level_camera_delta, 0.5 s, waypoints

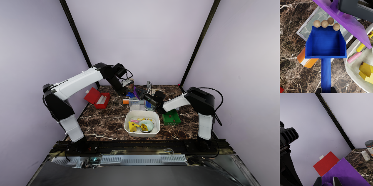R -25 392 497, -80 -25 55, 35 56 76, 16. L -119 398 447, 27 93 23, 62 1 -78, 12. Camera 643, 0 65 76, 100 0 0

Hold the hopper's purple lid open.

R500500500500500500495 L494505493496500504488
